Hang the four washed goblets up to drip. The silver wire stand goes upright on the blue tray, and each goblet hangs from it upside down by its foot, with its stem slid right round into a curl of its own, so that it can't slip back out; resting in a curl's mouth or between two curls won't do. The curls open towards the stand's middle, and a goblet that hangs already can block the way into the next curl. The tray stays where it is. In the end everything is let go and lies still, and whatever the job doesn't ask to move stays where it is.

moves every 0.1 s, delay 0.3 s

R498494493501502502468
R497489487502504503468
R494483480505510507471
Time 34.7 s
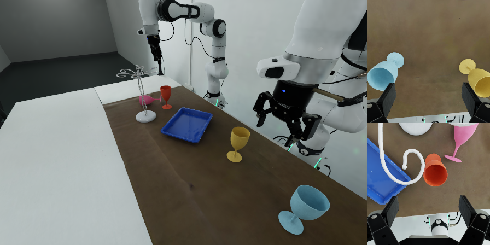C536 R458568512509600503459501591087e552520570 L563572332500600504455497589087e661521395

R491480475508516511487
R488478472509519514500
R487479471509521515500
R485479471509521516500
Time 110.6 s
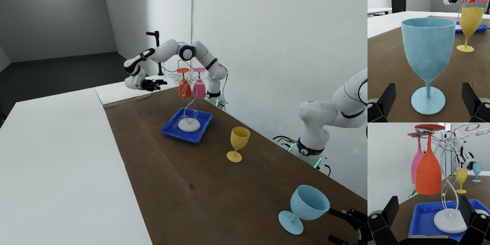C536 R468600499589488456457507410087e502557565 L606631302424520561562499578087e662542352

L479503518
L485498513500499502500
L488495510501499503500
L492486505503499506500
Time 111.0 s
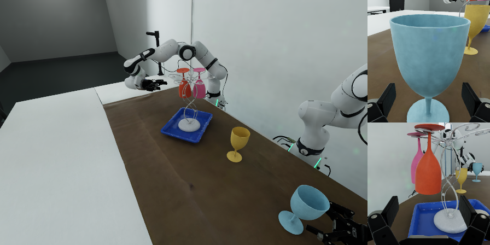C536 R468600499589488456457507410087e502557565 L596633310424521562563498578087e659540355

L494479503504499507500
L497475501505499508500
L500472500506499508500
L502478498505499506500
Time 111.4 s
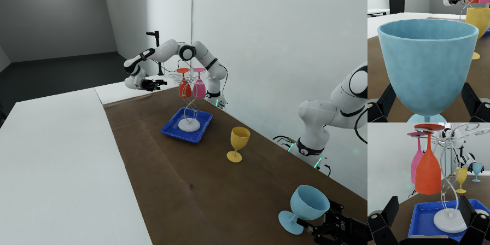C536 R468600498589488456457507410087e502557565 L593631313423517562563499578087e659539357

L503485498504499504500
L502490497503499503500
L501492498503500502500
L501492498503500502500
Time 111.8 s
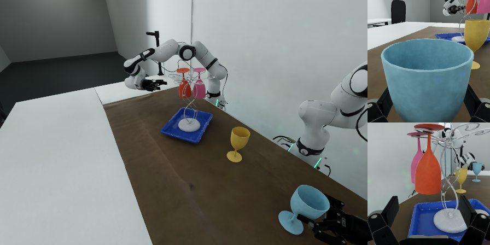C536 R468600498589488456457507410087e502557565 L592626314423512562563500578087e659538357

L501493498503500502500
L502494497
L502497496
L501499497
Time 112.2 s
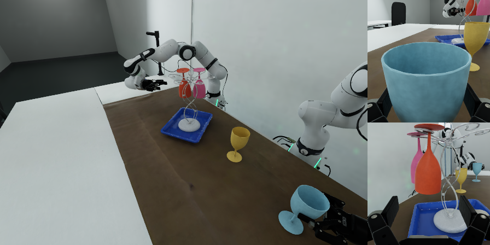C536 R468600498589488456457507410087e502557565 L592625314422510562563500578087e660538357

L499500498
L498501498
L498501498
L499501498
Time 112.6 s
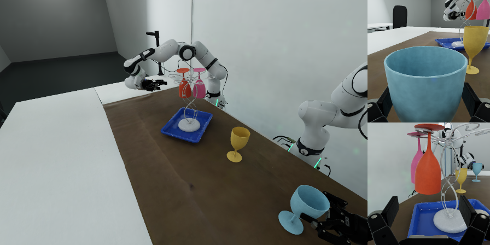C536 R468600498589488456457507410087e502557565 L593624313422508562562499579087e660538357

L500502498
L500502499
L500503499
L500503499
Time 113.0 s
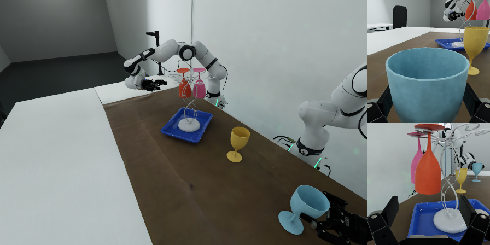C536 R468600498589488456457507410087e502557565 L592623313422508562562499578087e660538357

L500503500
L500502500
hold
hold
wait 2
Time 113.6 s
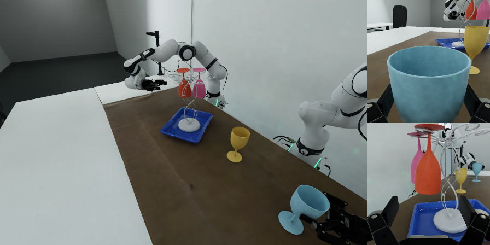C536 R468600498589488456457507410087e502557565 L592624313422508562562499578087e660539356

L500500501500500500460
L500500501500500500460
L500500501500500500460
L500500501500500500460
L500489501500500500460
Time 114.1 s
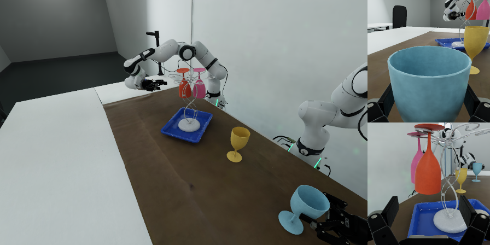C536 R468600498589488456457507410087e502557565 L592624313422508562562499578079e660539356

L500478500501500499460
L500472501506501495490
L499469502511502490490
L497470505515503486490
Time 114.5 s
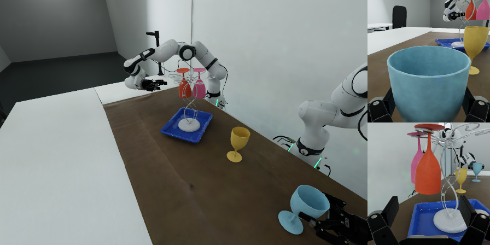C536 R468600498589488456457507410087e502557565 L592624313422508562563499578079e660539357

L496475509517504484490
L493479513518505482490
L492483516518505481490
L490485519517506480490
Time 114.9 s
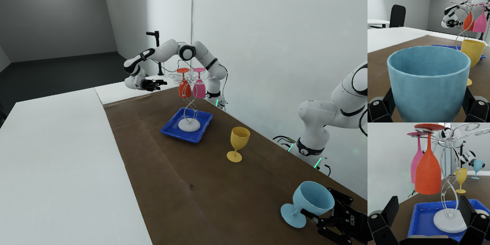C536 R468600498589488456457507410087e502557565 L591615313424506565563481575079e660538358

L488485521517506480490
L487486523517506479490
L485486525517506479490
L483487528516506479490
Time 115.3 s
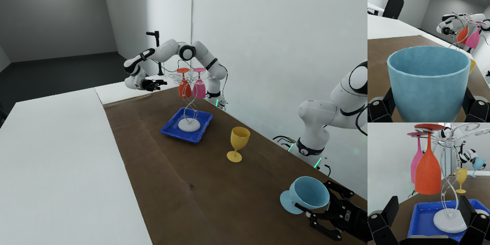C536 R468600498589488456457507410087e502557565 L587611316428505569561458567079e659537359

L482488529516506478490
L480488531516506478490
L478489531515506478490
L476490532515506478490
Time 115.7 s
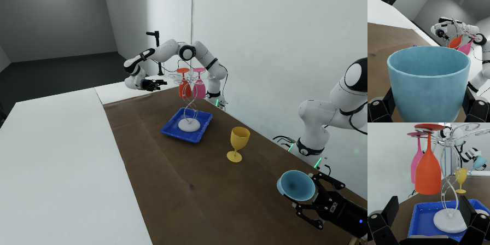C536 R468600498589488456457507410087e502557565 L581608322433505574554435553079e657536361

L475490533514505477490
L472491533514505477490
L470491533513504477490
L468491533513504477490
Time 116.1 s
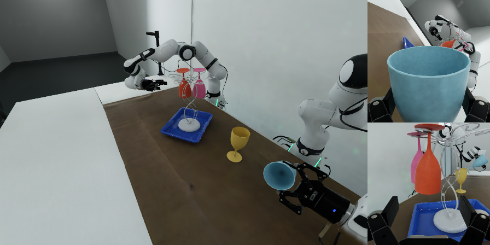C536 R468600498589488456457507410087e502557565 L573605332441504580539414534079e654535364

L466490533512503477490
L465490534512503477490
L464491534512502477490
L474492524508501483490
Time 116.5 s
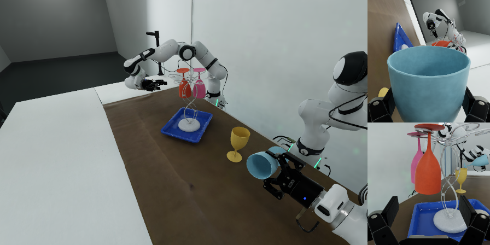C536 R468600498589488456457507410087e502557565 L564604342448505585520404517079e651535367

L474493524507501483490
L474492525508501482490
L478493519506500485490
L474493523507501484490
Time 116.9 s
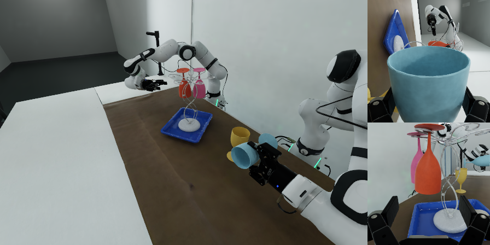C536 R468600498589488456457507410087e502557565 L555602352453505588501400506079e648535370

L471494526508501482490
L475495521506500485490
L471496524506501484490
L469496526507502482490
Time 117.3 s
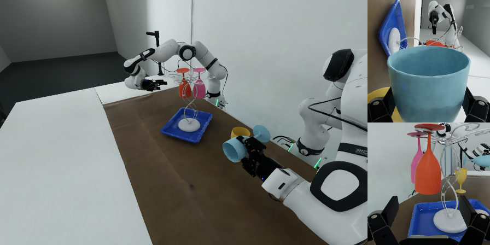C536 R468600498589488456457507410087e502557565 L548601359457505590484401497079e645535371

L473496520506501485490
L470497523507502483490
L468498525507502482490
L472499520506501484490
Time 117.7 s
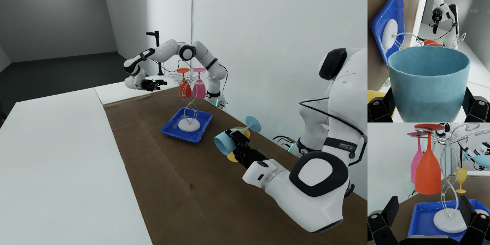C536 R468600498589488456457507410087e502557565 L541599367461505592467406491079e643535373

L469499523506502483490
L467499525507502481490
L472499519505501485490
L469499523506502483490
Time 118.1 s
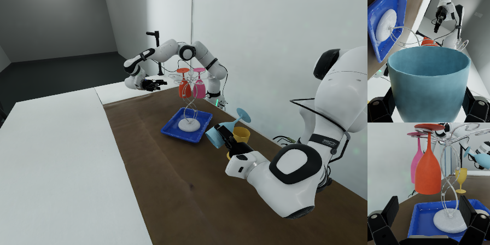C536 R468600498589488456457507410087e502557565 L535598374464505593454412487079e640536374

L468498525506502481490
L472498520505501484490
L470498523505502483490
L468498526506502481490
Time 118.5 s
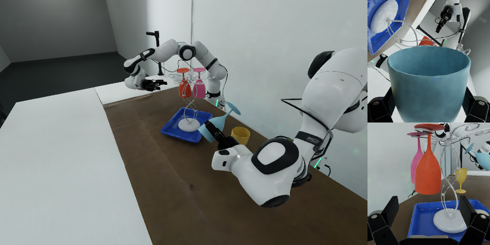C536 R468600498589488456457507410087e502557565 L527598383469504595436425483079e635539375

L473498520504501485490
L470498523505502483490
L468498526505502480490
L474498519504501484490
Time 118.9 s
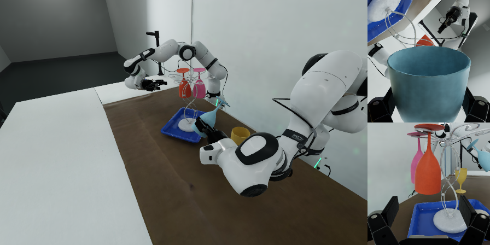C536 R468600498589488456457507410087e502557565 L520597391474504596424438482079e631542376

L472498523504502483490
L471498526505503480490
L469497530505503477490
L466497534505503475490
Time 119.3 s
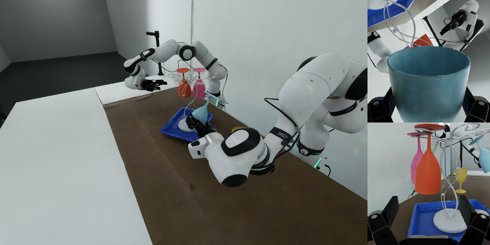C536 R468600498589488456457507410087e502557565 L515597398478504597414452482079e627544377

L469497535504503479490
L473497532503502483490
L478498526502501488490
L481497520502500491490
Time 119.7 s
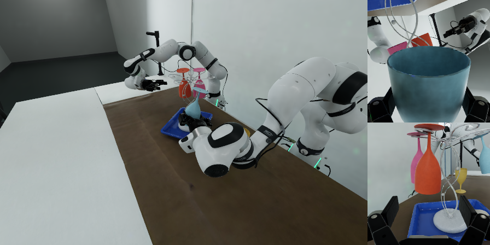C536 R468600498589488456457507410087e502557565 L508596408484503599405473485079e622548379

L485497511501499494490
L488497509501498496490
L490497508500497498490
L491497509500497499490
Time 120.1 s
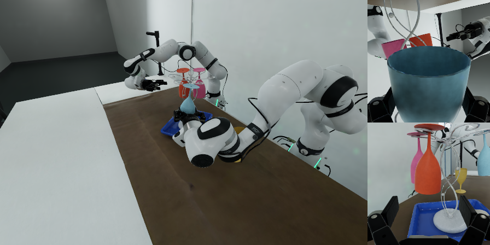C536 R468600498589488456457507410087e502557565 L503596418488503599402487489079e618552381

L492497510
L493497511
L494497510
L495497510500497499490
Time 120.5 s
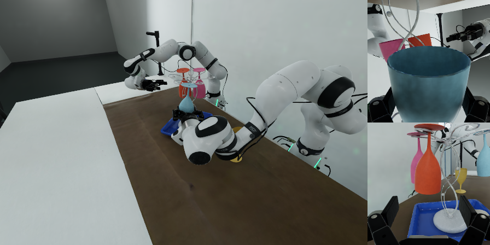C536 R468600498589488456457507410087e502557565 L502596420488503599401488489079e618552382

L495497507501497499490
L496497505501497499490
L497497502500497499490
L497498501500497499490
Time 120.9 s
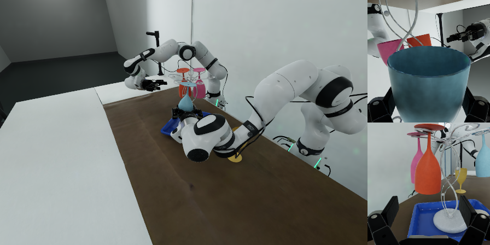C536 R468600498589488456457507410087e502557565 L502596423489503599401488489079e617552383

L497498501500497499490
L497498501500497499490
L498497501500497499490
L500497501
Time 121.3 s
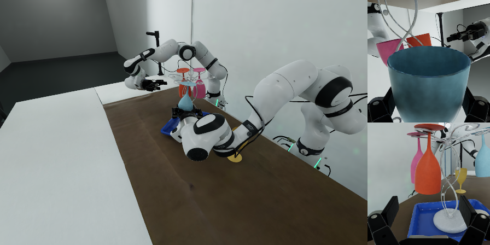C536 R468600498589488456457507410087e502557565 L501596423488503599401488489079e617552383

L502497500
L503497500
L502497499
L502498499
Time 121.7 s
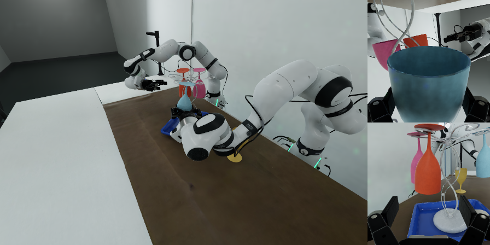C536 R468600498589488456457507410087e502557565 L500596424486503599402488487079e618552383

hold
hold
hold
hold
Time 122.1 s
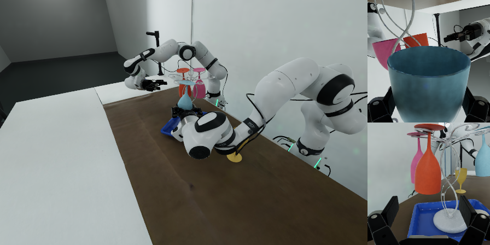C536 R468600498589488456457507410087e502557565 L501595424486503599402489486079e619550384

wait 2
L502501510
L505501520499500500490
L506501530
L507500537
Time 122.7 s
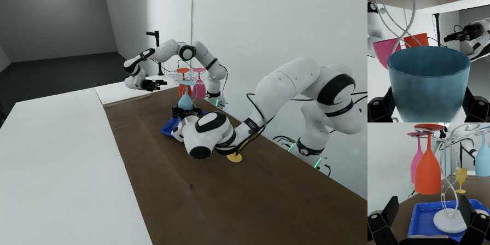C536 R468600498589488456457507410087e502557565 L501595424486503599402489486079e619550384

L505500539
L503500538
L499501533
L496502529
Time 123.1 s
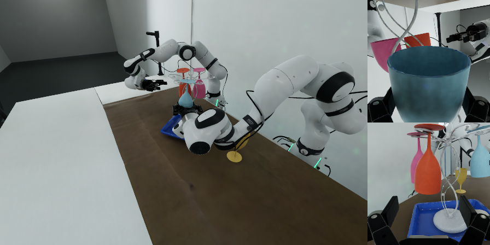C536 R468600498589488456457507410087e502557565 L502595433486503599401491486079e620548386

L491502524
L487502521
L483502515
L478502511
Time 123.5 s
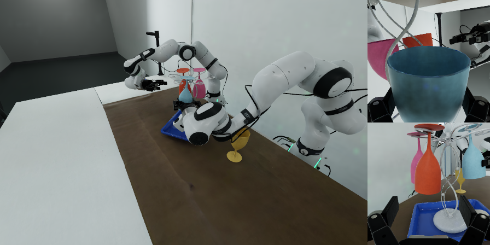C536 R468600498589488456457507410087e502557565 L501595443486504599401491486079e620546390

L474502504
L471503500
L471503497
L472503496
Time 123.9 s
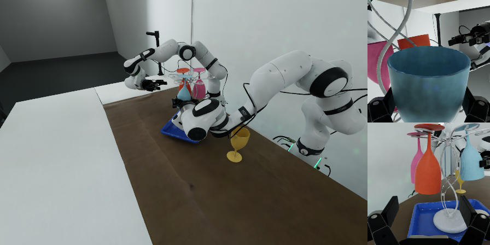C536 R468600498589488456457507410087e502557565 L498595446485504599402490485079e619547391

L474503495
L477502494
L480502493
L484503493
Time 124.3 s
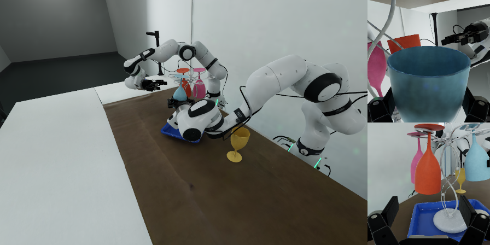C536 R468600498589488456457507410087e502557565 L492594445484503599402489484079e616551391

L489504495499503500490
L492505494498504500490
L495505492498504500490
L497505492498504500490
